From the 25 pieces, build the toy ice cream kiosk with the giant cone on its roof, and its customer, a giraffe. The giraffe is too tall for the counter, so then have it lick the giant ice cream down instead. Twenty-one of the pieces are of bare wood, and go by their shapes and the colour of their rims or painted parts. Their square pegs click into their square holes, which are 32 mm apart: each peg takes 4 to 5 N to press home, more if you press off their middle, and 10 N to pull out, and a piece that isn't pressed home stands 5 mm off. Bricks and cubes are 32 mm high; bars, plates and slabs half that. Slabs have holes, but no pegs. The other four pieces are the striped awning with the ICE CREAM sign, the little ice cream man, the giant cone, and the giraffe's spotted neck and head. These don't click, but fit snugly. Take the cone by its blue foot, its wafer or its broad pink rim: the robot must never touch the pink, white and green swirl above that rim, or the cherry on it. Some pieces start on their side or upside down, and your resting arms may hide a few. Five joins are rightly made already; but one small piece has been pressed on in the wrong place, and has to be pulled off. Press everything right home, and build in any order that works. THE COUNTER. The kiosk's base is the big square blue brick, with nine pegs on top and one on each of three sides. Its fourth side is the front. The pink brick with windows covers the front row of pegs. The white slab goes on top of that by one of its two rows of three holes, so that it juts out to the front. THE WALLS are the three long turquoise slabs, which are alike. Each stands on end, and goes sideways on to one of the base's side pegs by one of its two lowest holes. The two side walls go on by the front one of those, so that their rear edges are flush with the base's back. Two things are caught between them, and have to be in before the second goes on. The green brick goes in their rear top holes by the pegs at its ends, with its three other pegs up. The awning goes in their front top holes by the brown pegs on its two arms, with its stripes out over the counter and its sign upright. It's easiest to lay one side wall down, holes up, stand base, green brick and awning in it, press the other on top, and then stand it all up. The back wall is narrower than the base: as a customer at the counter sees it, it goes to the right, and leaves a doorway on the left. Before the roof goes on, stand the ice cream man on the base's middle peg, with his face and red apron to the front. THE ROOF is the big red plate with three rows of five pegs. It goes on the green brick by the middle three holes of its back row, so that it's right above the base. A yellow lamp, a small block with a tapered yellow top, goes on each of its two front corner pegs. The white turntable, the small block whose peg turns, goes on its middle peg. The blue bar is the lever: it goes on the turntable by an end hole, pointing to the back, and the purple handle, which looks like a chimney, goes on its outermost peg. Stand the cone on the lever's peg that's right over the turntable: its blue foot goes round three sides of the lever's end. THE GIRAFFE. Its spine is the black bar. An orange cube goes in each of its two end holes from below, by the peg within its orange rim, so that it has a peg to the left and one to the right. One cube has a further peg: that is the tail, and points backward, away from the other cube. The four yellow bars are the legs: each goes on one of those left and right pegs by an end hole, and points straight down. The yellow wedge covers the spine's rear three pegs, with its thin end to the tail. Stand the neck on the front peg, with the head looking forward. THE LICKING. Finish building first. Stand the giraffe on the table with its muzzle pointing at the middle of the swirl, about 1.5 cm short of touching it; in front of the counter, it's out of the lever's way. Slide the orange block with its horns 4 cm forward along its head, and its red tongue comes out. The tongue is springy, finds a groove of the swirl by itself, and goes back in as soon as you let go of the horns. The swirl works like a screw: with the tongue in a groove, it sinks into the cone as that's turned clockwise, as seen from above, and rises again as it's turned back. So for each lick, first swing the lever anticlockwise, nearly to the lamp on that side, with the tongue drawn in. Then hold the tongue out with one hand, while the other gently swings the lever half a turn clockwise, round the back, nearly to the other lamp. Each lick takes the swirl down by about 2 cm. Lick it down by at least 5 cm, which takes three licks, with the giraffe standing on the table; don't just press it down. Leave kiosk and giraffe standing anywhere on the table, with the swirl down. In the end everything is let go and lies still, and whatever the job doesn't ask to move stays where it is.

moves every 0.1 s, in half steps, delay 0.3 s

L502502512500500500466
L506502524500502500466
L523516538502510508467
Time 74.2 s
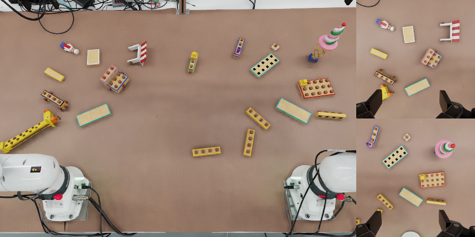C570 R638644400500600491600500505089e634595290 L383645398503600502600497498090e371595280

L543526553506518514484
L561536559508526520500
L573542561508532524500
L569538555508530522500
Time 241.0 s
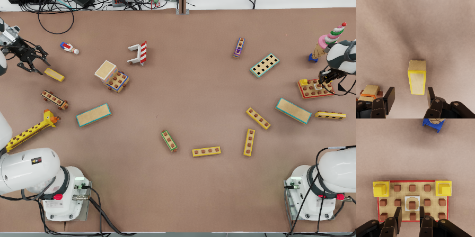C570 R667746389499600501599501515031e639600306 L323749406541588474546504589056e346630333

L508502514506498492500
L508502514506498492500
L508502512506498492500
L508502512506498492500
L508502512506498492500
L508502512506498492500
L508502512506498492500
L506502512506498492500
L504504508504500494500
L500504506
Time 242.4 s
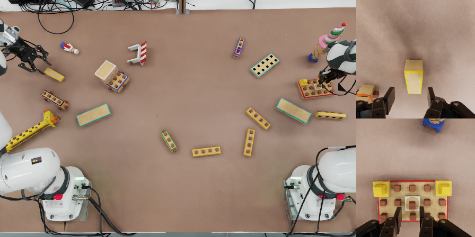C570 R667746389499600501599501515031e639600306 L324749408544587477544502590056e346631334

hold
L512516502504502496500
L518530502504502494500
L518532500504502494500
L520536496
L522534494
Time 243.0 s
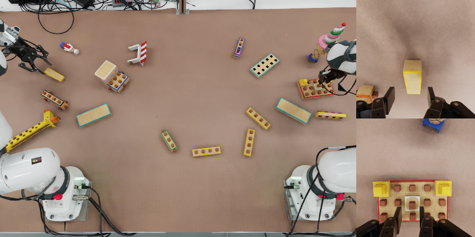C570 R667746389499600501599501515031e639600306 L324750408545587477545500589056e346631334

L522528494
L520522492
L520518492
L518516492
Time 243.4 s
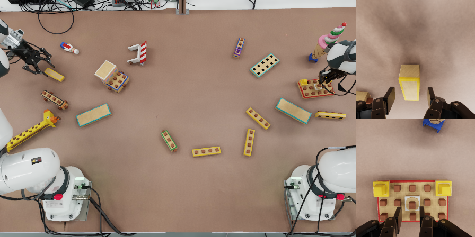C570 R667746389499600501599501515031e639600306 L326756408546586477545500589056e345633335

L518516492
L518516490
L516514492
L516510492
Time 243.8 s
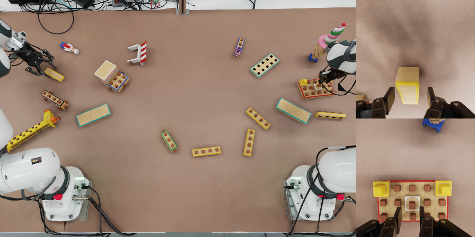C570 R667746389499600501599501515031e639600306 L327758407546586477545499589056e345634336

L514506494
L512504496
L512504496
L512502496
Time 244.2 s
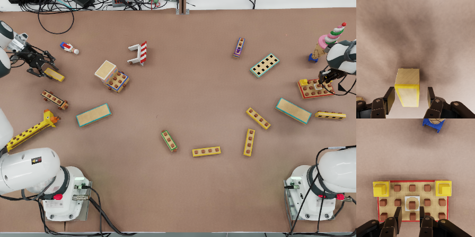C570 R667746389499600501599501515031e639600306 L328759407546586477545499589056e345634336

L512502496
L512502496
L512502496
L512502496
L510502494
L508500494500500500490
L504496496500500500490
L502494498500500500491
L502492498
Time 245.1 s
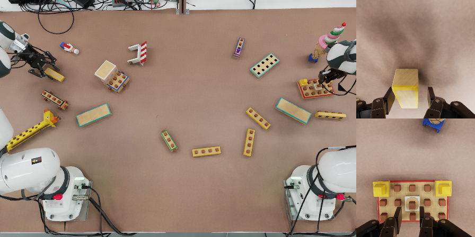C570 R667746389499600501599501515031e639600306 L329761407546586478545499589055e346634336

L502492498
L502492498
L502492498
L502492498
L502492498
L500492498
L500492498500498502460
L500492498500498500460
L500494496500498500460
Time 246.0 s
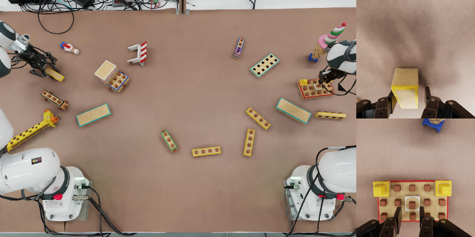C570 R667746389499600501599501515031e639600306 L329761407546586478545499589046e346634336

L500496496500498500469
L500496496500500500469
L500496496500500502469
L500496496
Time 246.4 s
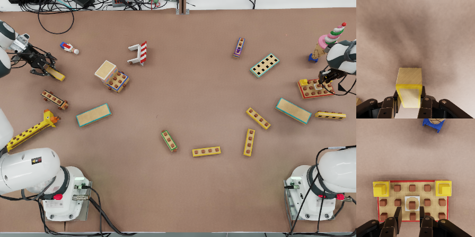C570 R667746389499600501599501515031e639600306 L329760407546586478545498589032e346634336

L500496496
L500496496
L498496496
L498496496
L498498496
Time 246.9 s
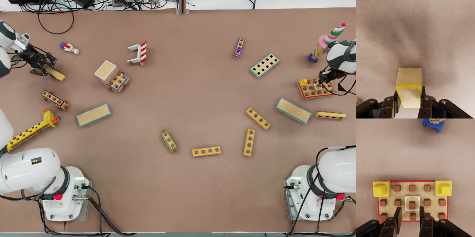C570 R667746389499600501599501515031e639600306 L330760407546586478545498589032e346633336

L498498496
L498500496
hold
hold
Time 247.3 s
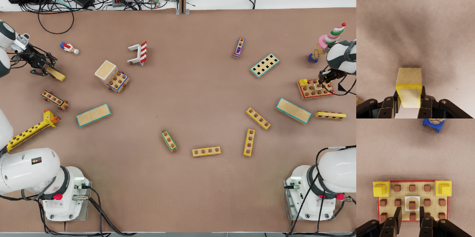C570 R667746389499600501599501515031e639600306 L330760407546586478545498589032e346633335

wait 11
L498486498
L498472496
L504452474
L511438452498500498490
L521436426496502496490
L527438410494502494490
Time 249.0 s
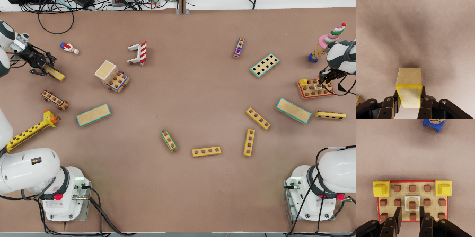C570 R667746389499600501599501515031e639600306 L329758407545587479545498589032e347630334

L532442400494504492490
L525458420496506494490
L525460420498506494490
L525462420498506494490
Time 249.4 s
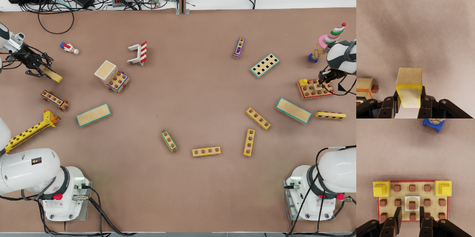C570 R667746389499600501599501515031e639600306 L332750397546586478545499589032e349622328

L527458414498506494490
L521466432498506496490
L521462430500506496490
L521464432500506496490
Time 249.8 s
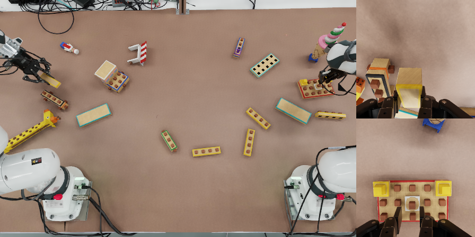C570 R667746389499600501599501515031e639600306 L335745386548584475546500589032e351615320

L519468438500506496490
L517476442500506496490
L515482450500506496490
L511488458502506496490
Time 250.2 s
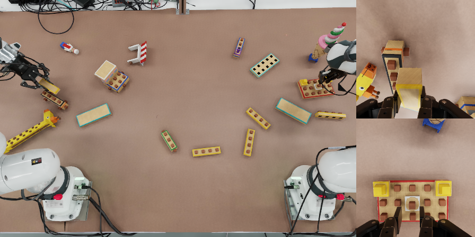C570 R667746389499600501599501515031e639600306 L339741376549583474547500588032e353609314

L506492472
L502500484
L498506494
L496512498
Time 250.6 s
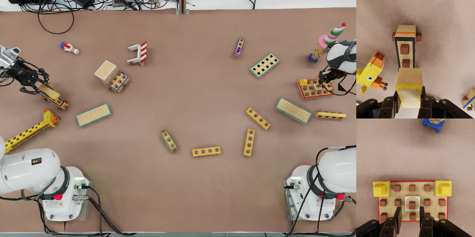C570 R667746389499600501599501515031e639600306 L341739368551582472548500588032e354606309

L496510500
L496512504
L496514506
L496512510
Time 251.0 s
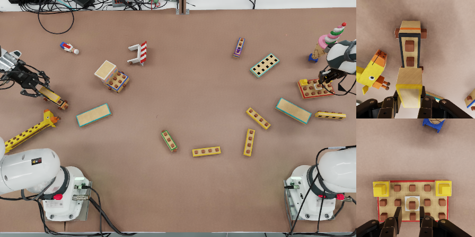C570 R667746389499600501599501515031e639600306 L342741366551582472548500587032e354606308

L496512510
L496510512
L496508512
L496508514
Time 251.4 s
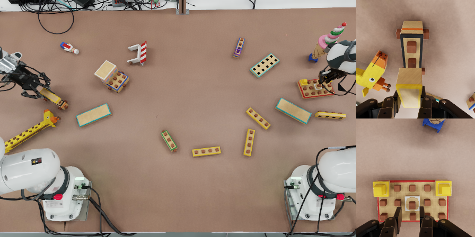C570 R667746389499600501599501515031e639600306 L342742366550582472549500587032e354606308

L496506514
L496506514
L496506514
L496506514
L496506514
L496506514
L496506512
L496506512
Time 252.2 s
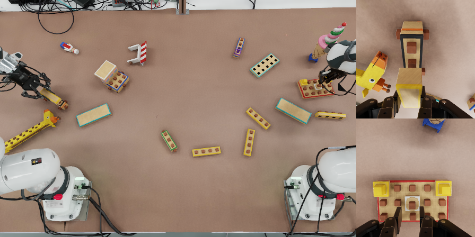C570 R667746389499600501599501515031e639600306 L342742366550582473549499587032e354606308

L496506512
L498504512
L498504512
L498504512
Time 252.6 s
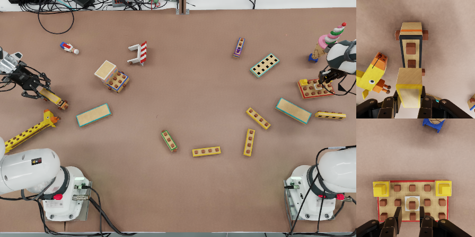C570 R667746389499600501599501515031e639600306 L342742366550582473550499587032e354606309

L498504512
L498504512
L498504510
L500502508
L502500506
L504498502
L504496500
L506496500
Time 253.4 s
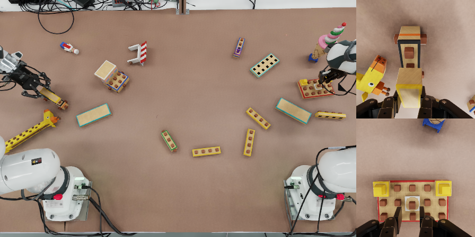C570 R667746389499600501599501515031e639600306 L341743367549582473550499587032e354606310

L506494500
L506496500496498496490
L506496500494496494490
L506496500494496494490
L504498500496496494490
L504496498496496496490
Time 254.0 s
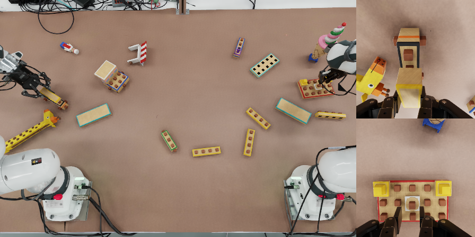C570 R667746389499600501599501515031e639600306 L341744367550582472550499587032e353607311

L504494496498496496490
L504494496
L504494496
L504494496
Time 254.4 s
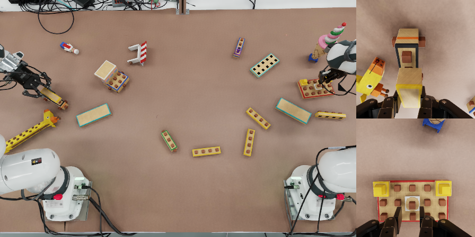C570 R667746389499600501599501515031e639600306 L341745368550581471550500587032e353608312

L504494496
L504494496
L504496496
L502496496
L500496496
L500498496
L500498496
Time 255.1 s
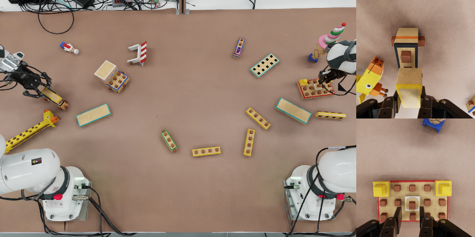C570 R667746389499600501599501515031e639600306 L341745368551581471549499587032e353608312

L500498496
L500498496
hold
L500498498
L502500498
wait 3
L502502500
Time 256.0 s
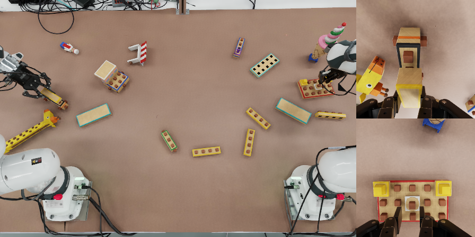C570 R667746389499600501599501515031e639600306 L341745367552580472548499588032e352608312

hold
L502504500
L502504500
L502506500
L502508500
L502510500
L502512500
L502514500
L502516500
L502518500
L502522500
L502522500
L502520500
L502520500
L502522500
L502520500
L502520500
L502520500
L502520500
L502512498
L502504496498502498490
L502500496
L500494496
L498492498
L498488500
L496488502
L496486500
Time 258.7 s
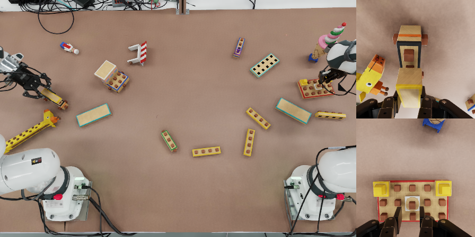C570 R667746389499600501599501515031e639600306 L341744367553580471548500588032e352608312

L496488500
L496490498
L498492498
L498494498
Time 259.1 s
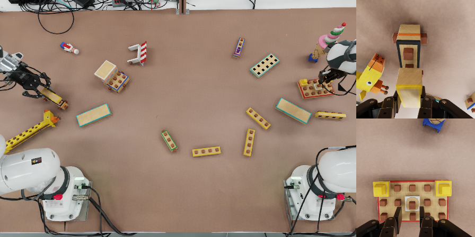C570 R667746389499600501599501515031e639600306 L341744367554579471548500588032e352608313

L498494498
L498496498
L498496498
L498496498
L498498498
hold
L498500498
hold
L498502498
L498502498
L498504498
L498504498
L498504498
L498504498
L498506498
L498506498
L498506498
L496506498
L496504500
L496504500
L496504500
L496504500
L496506500
L498506500
L498506500
L498504500
L498504500
L498506500
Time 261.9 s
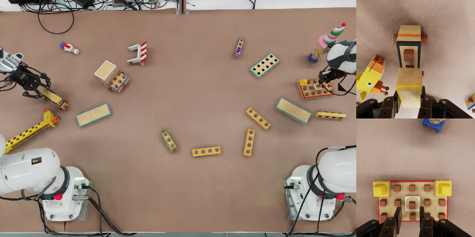C570 R667746389499600501599501515031e639600306 L341744367554579471548500587032e352609313

L498508500
L498510500
L498512500
L498514500
L498516500
L498518500
L498520500
L498522500
L498522500
L498522500
L498522500
L498522500
L498522500
L498522500
L498522500
L498522500
L496514500
L494506500
L494500500
L494496500
L496492500
L496488500
L496486500
L496484500
L496484498
L496484498
L496486498
L496486498
L496488498
L496488498
L496490498
L496490498
L496490498
L496492498
L496492498
L496494498
L496494498
L496496498
L498496498
L498496498
L498498498
L498498498
L498498498
hold
L498500498
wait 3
L498502498
hold
L498502498
L498502496
L498502496
L498504496
L498504496
L498506496
L498506496
L498508496
L500510496
L500512496
L500514496
L500516496
L500518496
L500520496
L500520496
L500520496
L500520496
L500520496
L500520496
L500520496
L500520496
L500520496
L502510500500500498490
L504498504
L504494504
L504492504
L504488504
L504484504
L504482500
L504480498498500498490
L504480498
L504480498
L504480498
L504480498
L502482498
L500484498
L500488498
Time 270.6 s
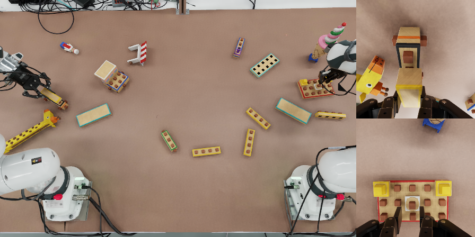C570 R667746389499600501599501515031e639600306 L341744367554579471549499587032e352609313

L500490496
L500492496
L500494496
L498496496
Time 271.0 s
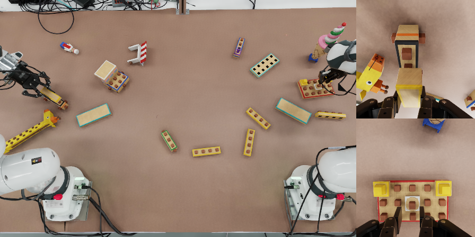C570 R667746389499600501599501515031e639600306 L341743368554579471549499587032e352609313

L498496496
L500496496
L500496498
L500496498
L498498494
L494498490496496500490
L496500492
L496500492
L498502496
L498504496
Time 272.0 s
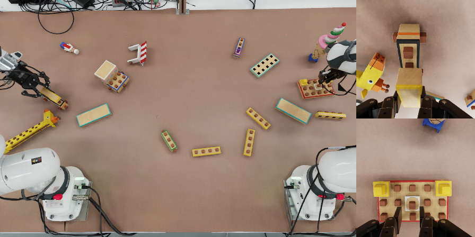C570 R667746389499600501599501515031e639600306 L341742367554578470549499587032e352608312

L500504498
L500504498
L500506498
L500508498
L500508498
L500510498
L500510498
L500510498
L500510498
L500512498
L500512498
L500512498
L500512498
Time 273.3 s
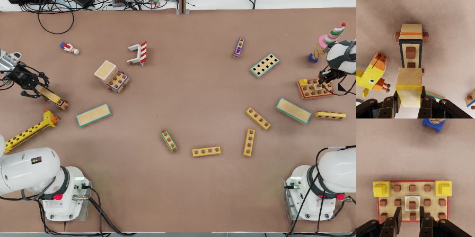C570 R667746389499600501599501515031e639600306 L341742367555578470548500588032e352608312

L500512498
L498512498
L498510500
L498508502
L496506504
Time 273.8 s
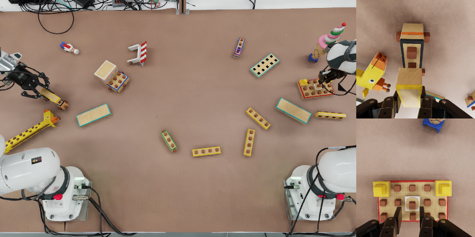C570 R667746389499600501599501515031e639600306 L341743366555578470548500588032e351609313

L496504506
L496504506
L496506506
L496506506
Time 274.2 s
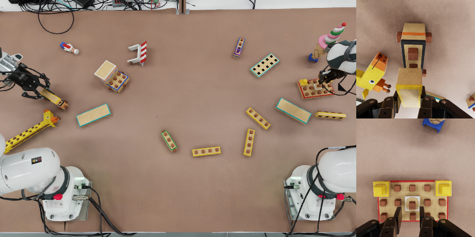C570 R667746389499600501599501515031e639600306 L341744366555578469548501588032e351609313

L496506506
L496506506
L496508506
L498508506
L500510504
L500512504
L500514504
L500516504
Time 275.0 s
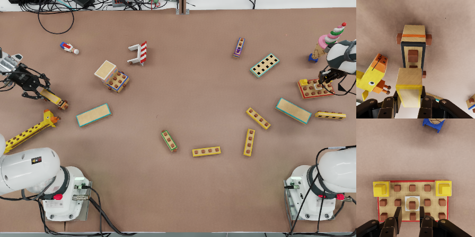C570 R667746389499600501599501515031e639600306 L341744366555578470548501588032e351609313

L500518504
L500520504
L500520504
L500520504
L500520504
L500520504
L500520504
L500520504
L500520504
L500520504
L500512506
L500504508
L500498508
L500494508
L500490508
L500486508
L500484508
L500482508
L500482508
L500482506
L500484506
L502486506
L502486504
L502488504
L502488504
L502488504
L502490504
L502490504
L502492504
L502492504
L502494504
L502494504
L502496504
L502496504
L502496504
L502496504
L502498504
L502498504
L502498504
L502498504
L502500504
L502500504
L502500504
L502500504
L502500504
L502502504
L502502504
L500502504
L500504504
L500504502
L500508502
L500510502
L500512502
L500514502
L502516502
L502516502
L502516502
L502518502
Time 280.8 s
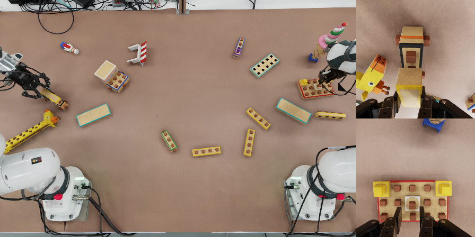C570 R667746389499600501599501515031e639600306 L340744367554579470548501588032e351609313

L502516502
L502516502
L502516500
L502516500
L502516500
L502516500
L502516500
L502516500
L502508500
L504500500
L504494500
L502490500
L502486500
L502482500
L502480500
L502478500
L504478500
L504478500
L504480498
L504480498
L504482498
L504482498
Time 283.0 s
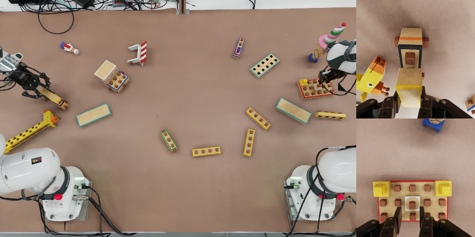C570 R667746389499600501599501515031e639600306 L340745367554579470548501588032e351609314

L504484498
L504484498
L504484498
L504486498
L504486498
L504488498
L504488498
L504490498
L504490498
L504492498
L504492498
L504492498
L504492498
L504494498
L504494498
L504494498
L504494498
L504494498
L504496498
L502496498
hold
L502498498
L500498498
L500500498
hold
L500502498
L500504498
L500506498
L500508498
L500510498
L500512498
L500514498
L500516498
L500518498
L500518498
L500518498
L500518498
L500518498
L500518498
L500518498
L500518498
L500518498
L502508500
L502498502500500498490
L502494502
L502490502
L502486500
L500482500
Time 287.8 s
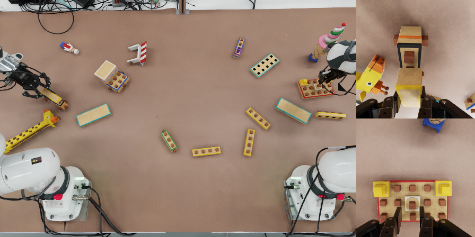C570 R667746389499600501599501515031e639600306 L341744367555578470547500588032e351609314

L498480500
L498480498
L496480500
L496480500
